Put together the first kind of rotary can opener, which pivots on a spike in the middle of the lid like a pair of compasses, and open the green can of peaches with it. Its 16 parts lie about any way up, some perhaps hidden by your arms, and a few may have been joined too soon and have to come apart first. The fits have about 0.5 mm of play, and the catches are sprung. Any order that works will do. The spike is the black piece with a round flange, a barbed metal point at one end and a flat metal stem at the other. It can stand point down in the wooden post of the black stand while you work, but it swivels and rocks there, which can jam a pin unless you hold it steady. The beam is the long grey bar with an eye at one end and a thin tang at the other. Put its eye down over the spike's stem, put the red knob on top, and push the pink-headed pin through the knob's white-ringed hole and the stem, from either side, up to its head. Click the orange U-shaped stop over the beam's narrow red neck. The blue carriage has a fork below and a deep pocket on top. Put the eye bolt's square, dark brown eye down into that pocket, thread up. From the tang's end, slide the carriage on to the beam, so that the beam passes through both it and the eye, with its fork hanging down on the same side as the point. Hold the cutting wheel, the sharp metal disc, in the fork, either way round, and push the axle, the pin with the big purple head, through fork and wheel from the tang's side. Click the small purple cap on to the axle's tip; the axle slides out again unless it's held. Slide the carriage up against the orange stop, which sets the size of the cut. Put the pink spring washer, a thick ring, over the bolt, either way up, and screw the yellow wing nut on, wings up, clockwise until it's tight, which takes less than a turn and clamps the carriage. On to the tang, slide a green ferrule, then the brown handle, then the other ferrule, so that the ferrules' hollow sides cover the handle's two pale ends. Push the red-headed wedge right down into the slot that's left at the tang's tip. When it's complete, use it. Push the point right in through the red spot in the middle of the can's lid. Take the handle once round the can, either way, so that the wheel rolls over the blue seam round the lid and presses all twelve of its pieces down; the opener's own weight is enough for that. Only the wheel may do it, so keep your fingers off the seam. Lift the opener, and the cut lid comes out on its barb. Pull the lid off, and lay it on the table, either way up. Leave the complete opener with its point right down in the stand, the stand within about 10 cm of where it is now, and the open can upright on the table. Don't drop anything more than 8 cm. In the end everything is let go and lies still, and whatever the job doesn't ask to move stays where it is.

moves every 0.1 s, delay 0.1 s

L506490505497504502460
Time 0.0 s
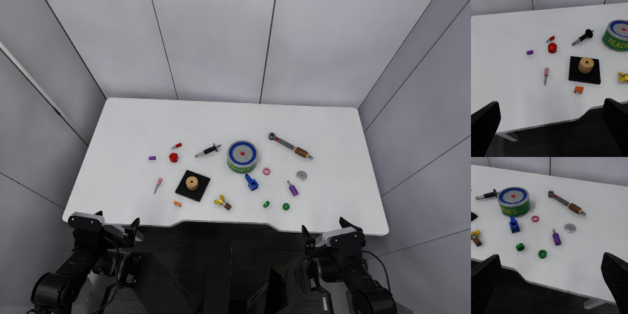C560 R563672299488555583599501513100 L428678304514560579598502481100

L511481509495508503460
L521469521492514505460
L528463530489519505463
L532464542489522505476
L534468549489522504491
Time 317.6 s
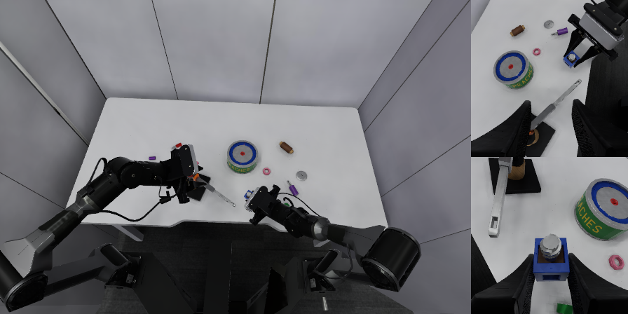C560 R516707328453567558565482574029 L482668326560574530525519405037

R484504465493496521490 L466523516495483502500
R484505470492495516490 L473525512495487502500
R486503484495497509490 L485516508498492501500
R488503494497498505490 L493507506500496500500
R493502498 L499500505
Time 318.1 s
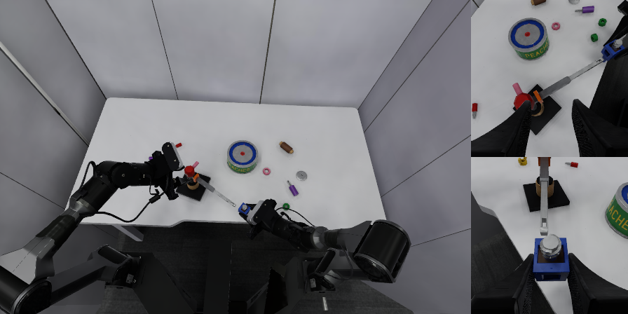C560 R510707318437557552564502576029 L470675331551578535541514410037

R496500500 L500499504
R497499500 L501499503
R498499500 L501499503
R498499500 L501499503
R498498500 L500499503
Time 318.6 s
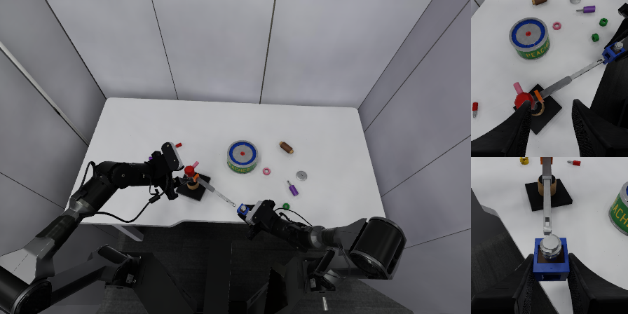C560 R509708317436558551564503577029 L470675331551578536542514410037

R498499500 L500499504
R498499500 L500500503
R498499500 L501500502
R498499500 L501500502
R498499500 L500500502
R498499500 L500500502
R498499500
hold
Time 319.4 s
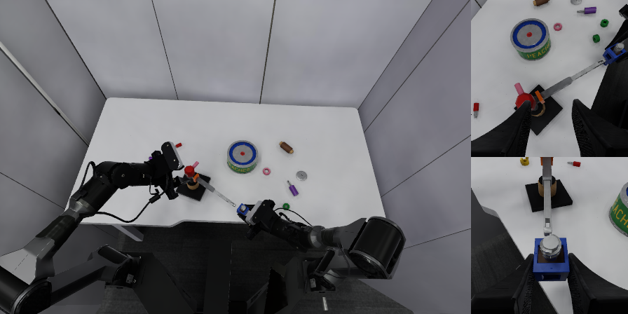C560 R509708317436557551564503577029 L470675331551578536542514410037

hold
L500500502
hold
hold
hold
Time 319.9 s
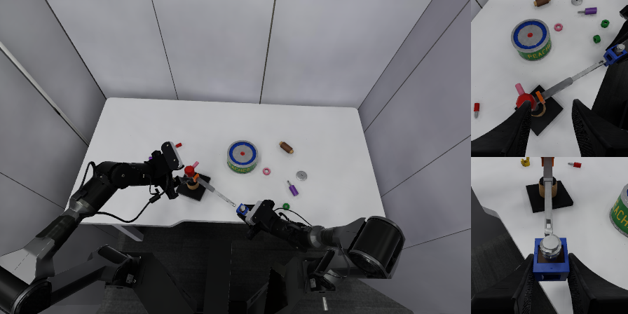C560 R509708317435557551564503577029 L470675331552577537542514411037

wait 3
R498500501
R496499502
R494499503
R494500503499500501490
R497502502
R500502501
hold
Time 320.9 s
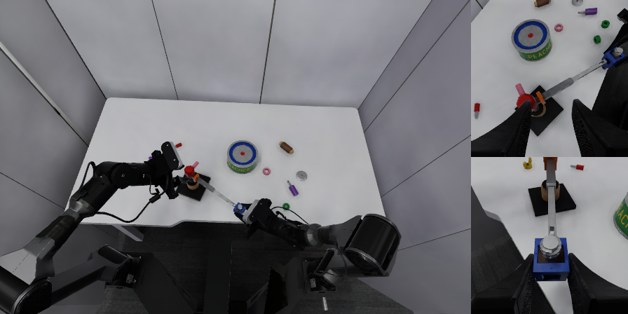C560 R506708318434556550563504577029 L470675332552577537543514411037

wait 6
R501500501
R501500502
hold
hold
hold
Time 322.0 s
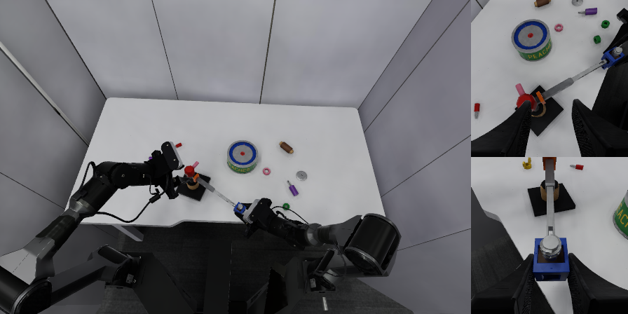C560 R507708318434556550563505577029 L470675332552577537543514411037

hold
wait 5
R497500502
R495500504
R493500505
R492500505
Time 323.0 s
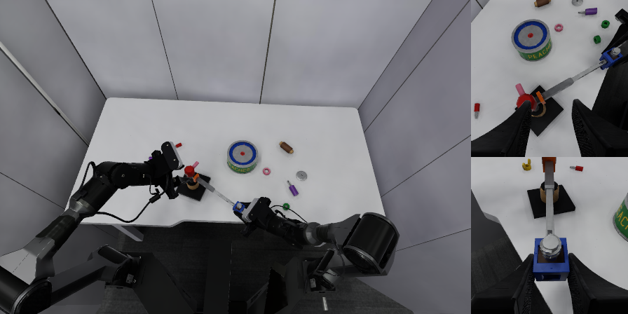C560 R505708319434556550563505577029 L470675332552577537543514411037

R492500505
R493501504
R490502506
R487502508
R485502509
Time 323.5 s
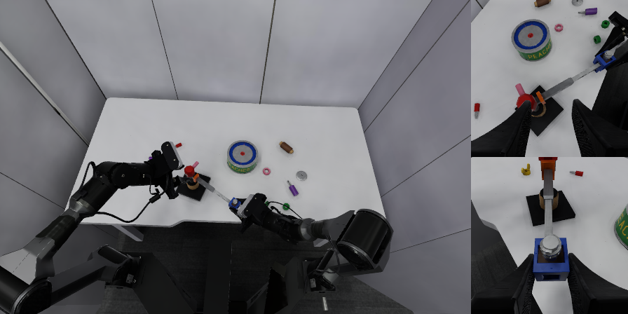C560 R501707322434555551563504577029 L470675332552577537543514411037

R484502509
R484502510
R484502510
R490502506
R491502504
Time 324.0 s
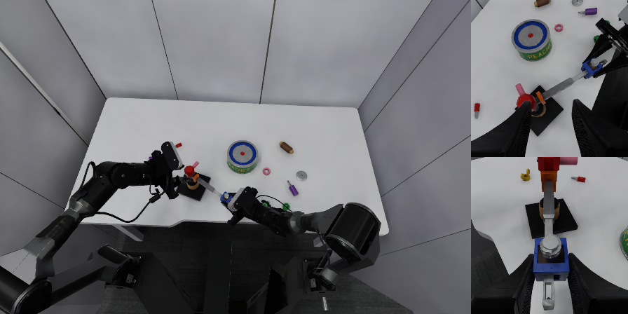C560 R494706327434555551563504578029 L470675332552577537543514411037

R491502504
R490502505
R494502503
R495503502
R495502502
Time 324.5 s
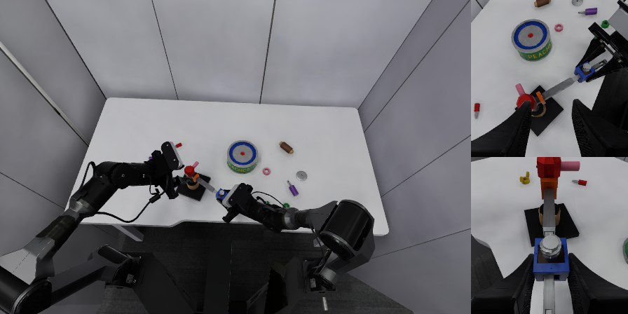C560 R491706330434555551563504578029 L470675332552577537543514411037

R494502503
R493502503
R494502502
R497502500
R499503499
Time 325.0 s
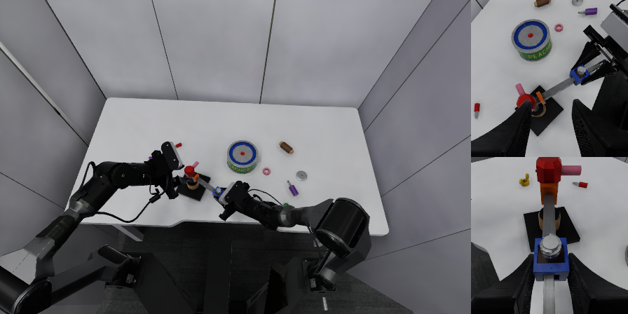C560 R488706332434555551563504578029 L470675332552577537543514411037

R500503498
R501502498
R501502498
R501502498
R501502498
R501502498
R501502498
R501502498
R500502498
R500502498
R500501499
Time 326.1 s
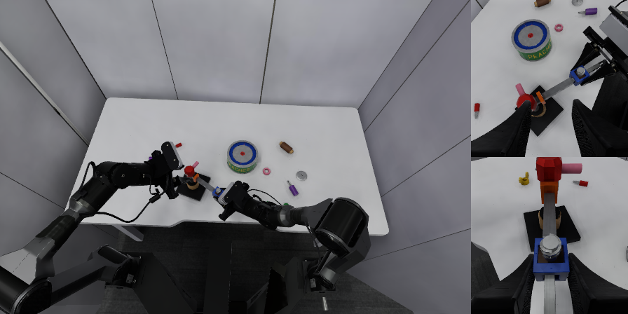C560 R488707332434556550563504578029 L470675332552577537543514411037

hold
hold
hold
hold
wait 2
R499499501
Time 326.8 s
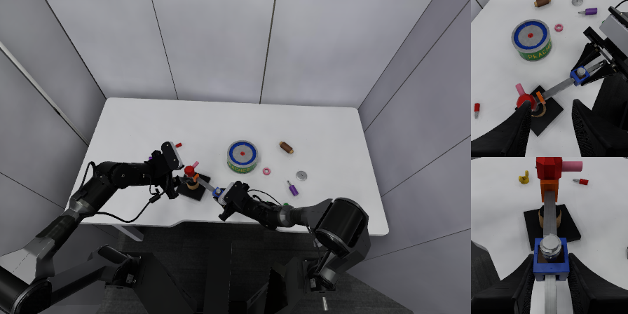C560 R488707331435557550563504577029 L470675332552577537543514411037

R497499502
R496499503
R496500503
R496501503
R495501503
R497501502
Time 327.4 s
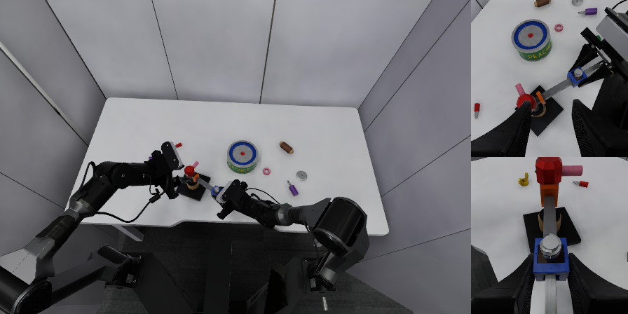C560 R486707333435556550563504577029 L470675332552577537543514411037

hold
hold
hold
R497500502
R495500503
R495500503
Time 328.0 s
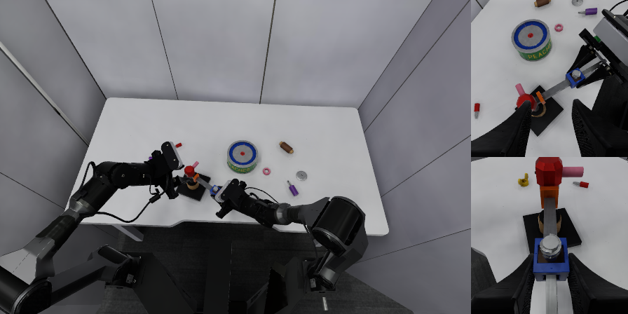C560 R485707333435557550563504577029 L470675332552577537543514411037

R495500503
R494500504
R495500503
R494500503
R494500504
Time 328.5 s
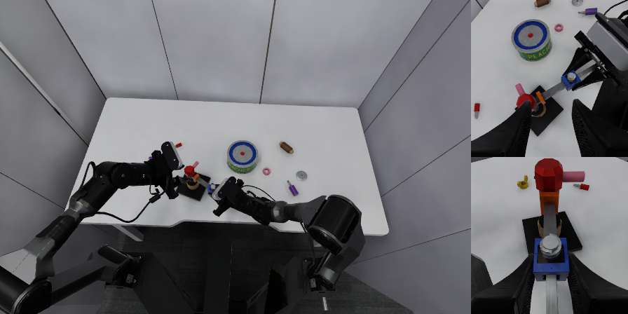C560 R483707335435557550563504577029 L470675332552577537543514411037

R494500504
R494500504
R494500504500500501490
R495500503
R497499502
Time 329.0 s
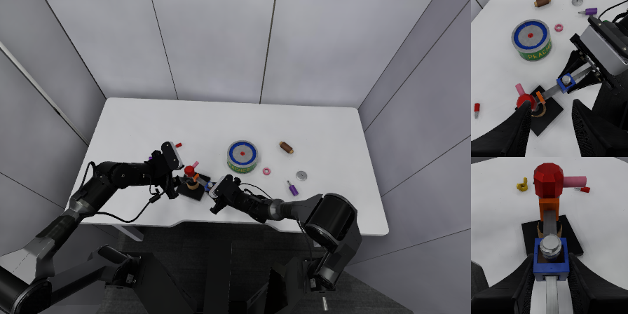C560 R481707337435556550563505577029 L470675332552577537543514411037

hold
hold
hold
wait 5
R500500500500500500523
R500500500500500500523
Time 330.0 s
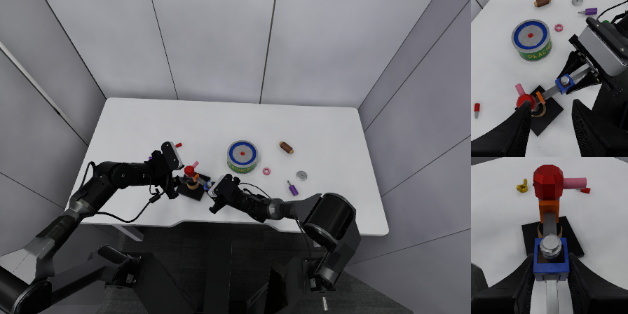C560 R480706337434556550563505577030 L470675332552577537543514411037

R500500500500500500519
hold
hold
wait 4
R507496495
R515491490
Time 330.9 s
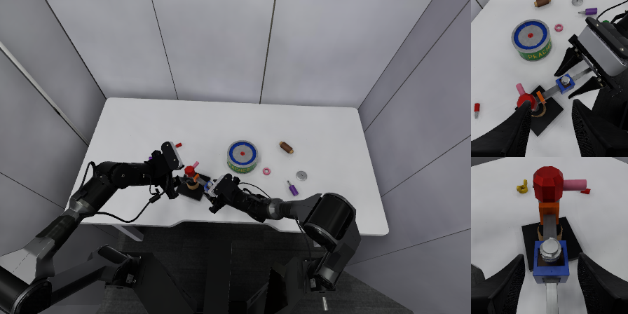C560 R480706337434556550564505577050 L470675332552577537543514411037

R519486487500500500515
R520483487500500500515
R520476498499503498508
R521469510499506497500
R533472529495513493500
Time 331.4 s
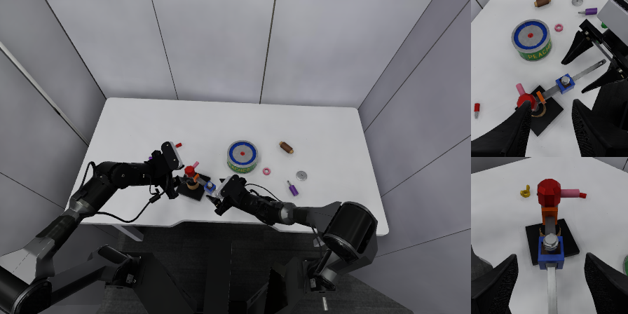C560 R486698334434555551564505577065 L470675332552577537543514411037

R543477543492518490500
R554487548488522488500
R561496548486524486500
R566504542484524486500
R569507537482523487500
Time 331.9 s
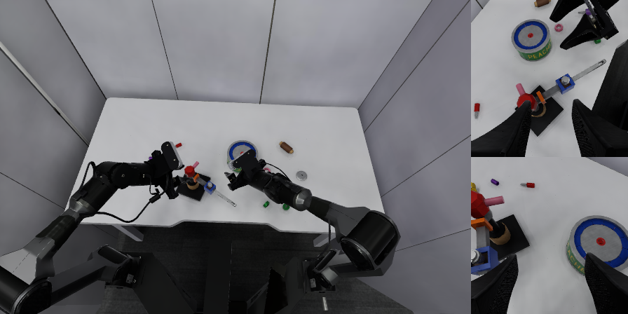C560 R505692352458570558583503556065 L470675332552577537543514411037

R571512530479523488500
R572516525478523488500
R573520517476523490500
R574521512475523491500
R574524505474524493500
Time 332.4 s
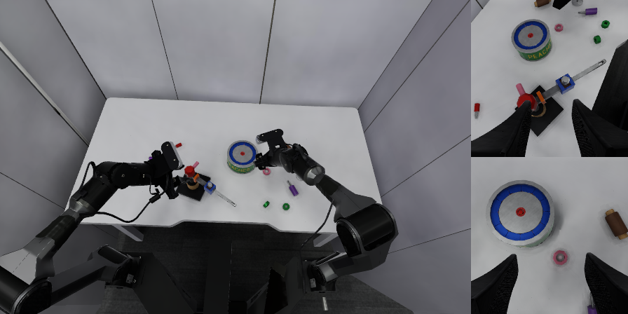C560 R534697366488589545597500525065 L470675332552577537543514411037

R573525500473524495500
R569531494473523496500
R565535491473522498500
R551539489477518499500
R540542489480515501500
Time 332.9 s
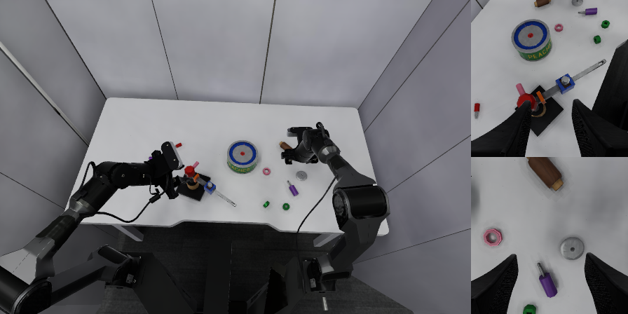C560 R561708367504599516600496497065 L470675332552577537543514411037

R523538491486510501500
R512534493491506501500
R504520495495503501500
R501510497498502501500
R500504497
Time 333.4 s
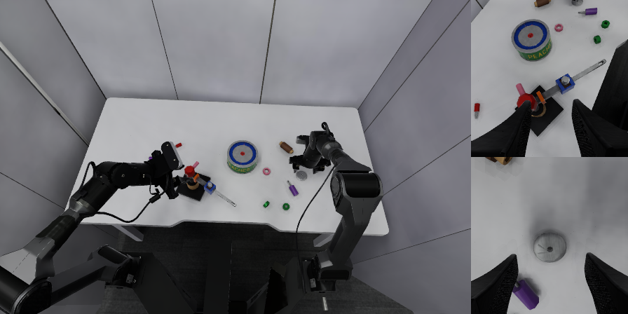C560 R572723365505600497599494485065 L470675332552577537543514411037

R500502497
R500502496
R500502496
R500502496
R500502496
R500502496
R500502496
R500502496
R500501497
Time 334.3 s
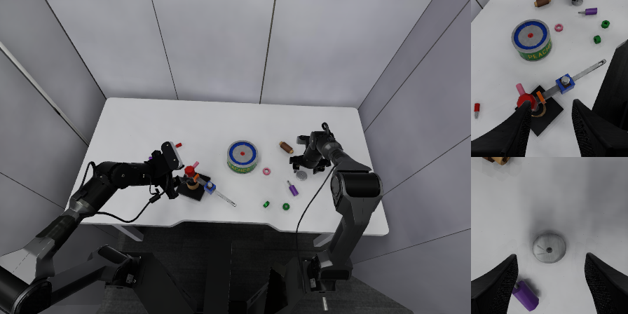C560 R573723365505600497599494484065 L470675332552577537543514411037

R500501499
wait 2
R499507499499501500500
R498513499499502500500
R498512499
R498512499
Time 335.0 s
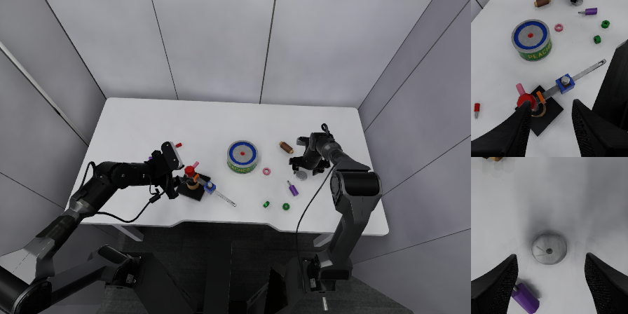C560 R573726364505600495598495482065 L470675332552577537543514411037

R499511499
R499512499
R498509499
R498508500
R498508500
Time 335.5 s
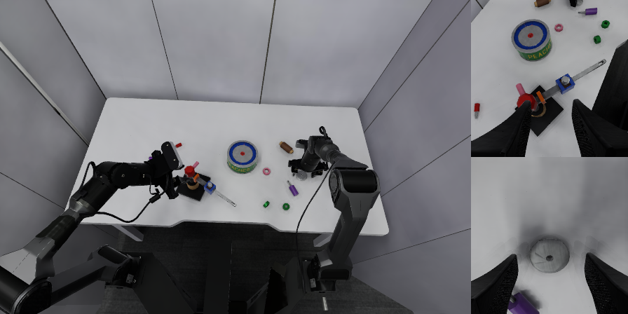C560 R573730364505600495598495481065 L470675332552577537543514411037

R498509499
R499509499
R499507499
R498504499
R498502499
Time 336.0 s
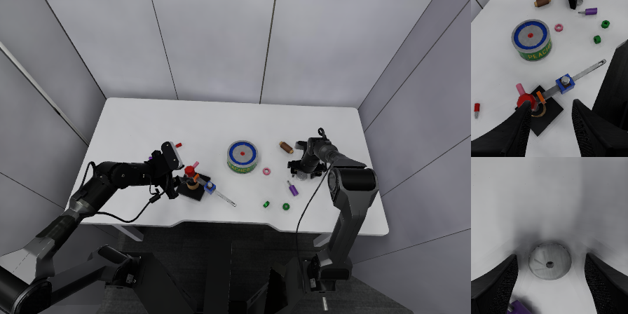C560 R573732364504600495598495481065 L470675332552577537543514411037

R498502499
R499503499
R499502499
R498502499
R498502499
R499502499
R499502499
R498503499
R498502499
R498502499
R499502499
R498503499
R498503499
R498502499
R499502499
R499503499
R498502499
R498502499
R498502499
R499502499
R498502499
R499502499
R499502499500500500460
R499502499500500500460
R499502499500500500460
R499502499500499500460
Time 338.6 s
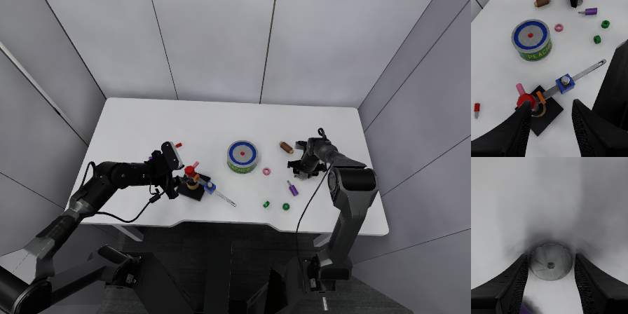C560 R572732364504600496598495481044 L470675332552577537543514411037

R499502499500499500460
R499502499500499500460
R500502498
R500502498
R499502499
R499502499
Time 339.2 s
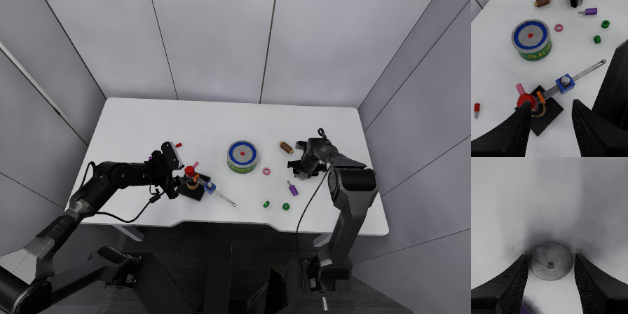C560 R572732364504600496598495481044 L470675332552577537543514411037

R499502498
R500502499
R500502499
R499502499
R499502499
R500502499
R500502498
R499502499
R499502499
R499502499
R500502499
R500502499
R500502498
R499502498
R500492499 L508496503499496495485
R500483498 L516492506499492490484
R490475501501499502490 L528489508496485481491
R480468504503498504490 L536488509494481475500
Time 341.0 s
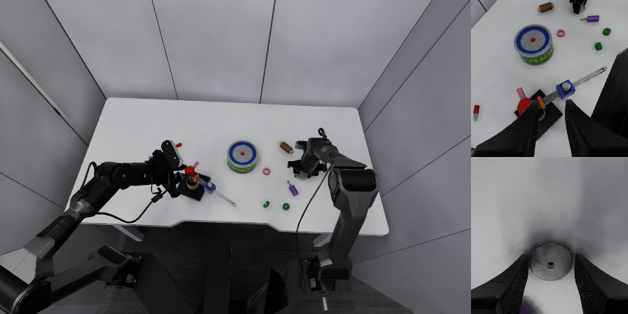C560 R572731364504600496598495481044 L473673333554574539548511413023

R463459508507497507490 L538492507491479471500
R449452511510496510490 L536494506490478470500
R440448510512495512490 L531498504488477470500
R436447508512494514490 L528501504487477470500
R434447504512494515490 L523504504487477470500
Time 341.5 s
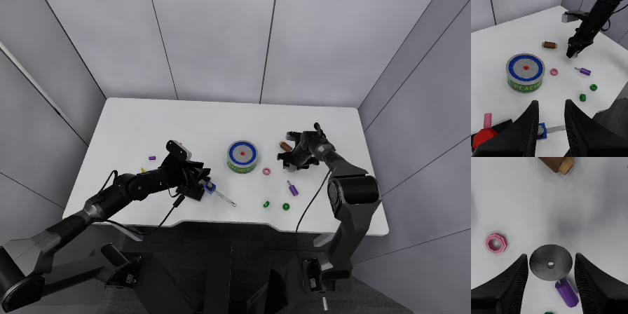C560 R558718367495600505599506484044 L487670336565559548568483429022

R434447500511493516490 L520506504487477471500
R434447495511493516490 L516507505487477472500
R434447491510492517490 L514508506488478472500
R435446487510492517490 L512506506491482477500
R436445485510492518490 L512503506494486482500
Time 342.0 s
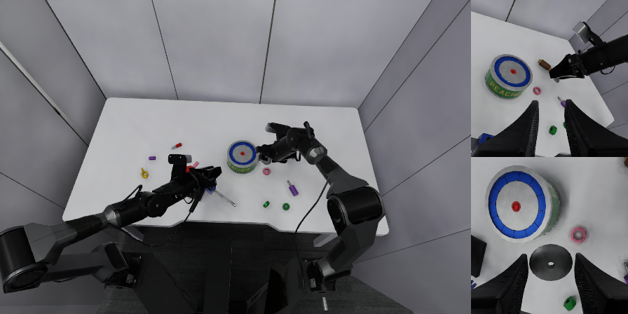C560 R529699365471594518595530495044 L496671339567542561572441463022

R437445481510492518490 L508500503497492490500
R438445478510491519490 L504500501499496494500
R444448476509492519490 L502499500
R449451475508492518490 L502500499
R460460477506493514490 L503500498
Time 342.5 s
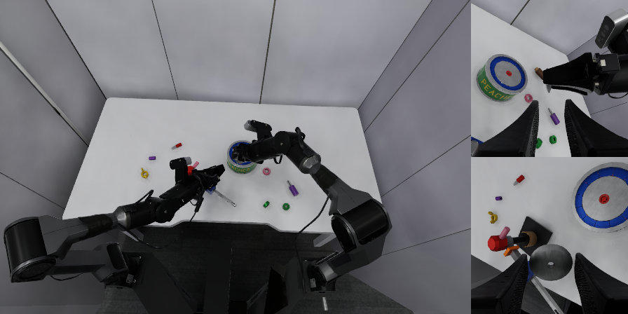C560 R505681356448582522585552508044 L498671341565537567567430474022

R469469479504494511490 L502500498
R482479487503496507490 L502500498
R491485494503498504490 L502500498
R497490498503499502490 L502500498
R499491499503499501490 L503499498
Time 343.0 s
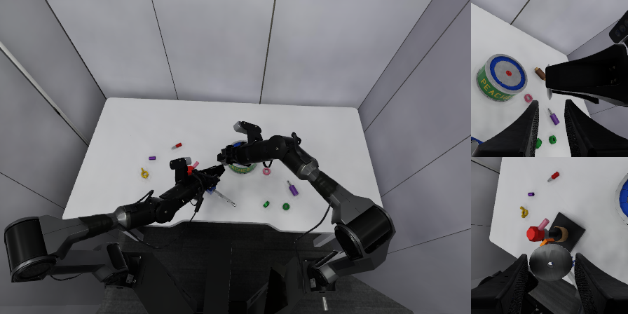C560 R495673351438576521579560514044 L498672341565537567567430474022

R499491499503499501490 L502499499
R499491499503499501490 L502499499
R499491499503499501490 L502500499
R499491499503499501490
R499491499503499501490 L502499499
R499491499502499501490 L502499499
R499491499502499501490 L502499499
R499491499502499501490
R499491499502499501490 L502500499
R499491499502499501490 L502499499
R499492499
R499493499 L502499499
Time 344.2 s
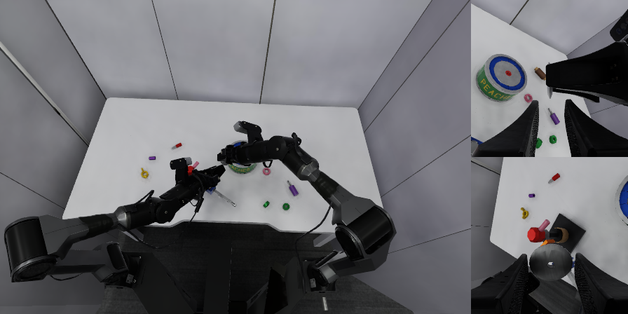C560 R495672351438575522578560514044 L498672341565537567567431473022

R499495499 L502499499
R499496499 L502499499
R499497500
R500497500
R500497500
R500497500
R500497500
R500497500
R499497500
R499498499
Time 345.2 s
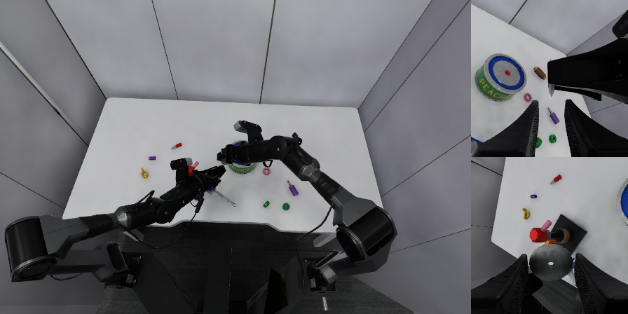C560 R495671350438575523578561515044 L498672341565537567567431473022

hold
hold
hold
L504502504498499500500
L508505507497498501500
L507505506497498501500
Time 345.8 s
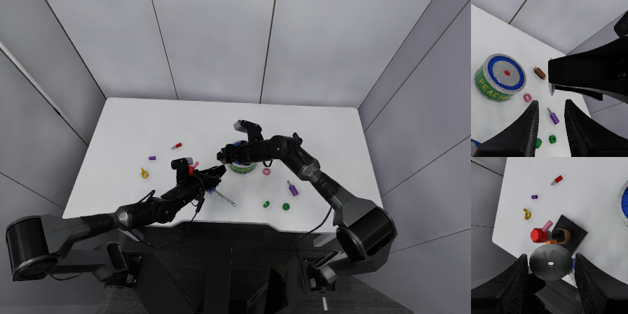C560 R495671350437574523578561515044 L499672341565537567567431473022

L507505506
L506505506
L506504507
L504502505
L503502506
